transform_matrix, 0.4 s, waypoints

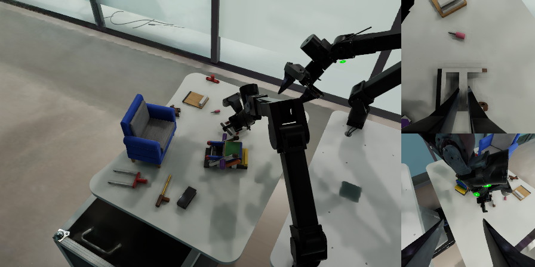R 233 -178 188, 40 65 -65, 85 -52 -1, 74. L 386 -122 24, 43 -26 -87, -51 -86 1, 14. Camera 58 757 1024, 32 -58 -75, -88 -48 0
right matrix: 0.340 0.853 0.396 0.233 0.549 -0.522 0.653 -0.178 0.764 -0.005 -0.646 0.188; gripper: 0.074
left matrix: 0.748 -0.508 0.427 0.386 -0.436 -0.861 -0.261 -0.122 0.501 0.009 -0.866 0.024; gripper: 0.014

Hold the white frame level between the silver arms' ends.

right matrix: 0.341 0.853 0.396 0.233 0.548 -0.522 0.653 -0.178 0.764 -0.006 -0.646 0.188
left matrix: 0.746 -0.506 0.432 0.387 -0.433 -0.862 -0.263 -0.123 0.506 0.009 -0.863 0.017; gripper: 0.000
